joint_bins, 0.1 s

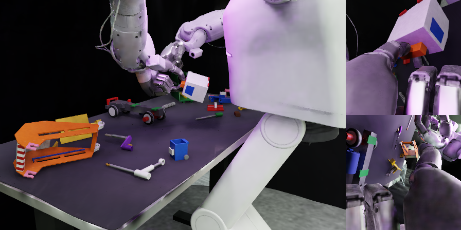R joints 91 -43 -13 71 -48 33 4, 483 -111 183, -48 69 -54, -82 -14 55, 89, tips -52 -44 202, -52 -148 200, -18 -75 99, 1 -78 91, 19 -87 80. L joints 109 -46 -42 99 -5 28 -18, 321 52 170, -66 -72 -21, 38 -8 -92, 12, tips -39 85 193, -39 105 194, -17 75 101, 3 76 93, 21 82 84. Camera -227 922 338, 54 -80 -26, -83 -56 0

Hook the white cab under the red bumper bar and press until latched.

128 128 128 128 128 128 128 248 128 128 128 128 128 128 128 128 128 128 128 128 128 128 128 126 130 129 128 130 128 129 0 128 128 128 128 128 128 128 128 128 128 128 128 128 128 128
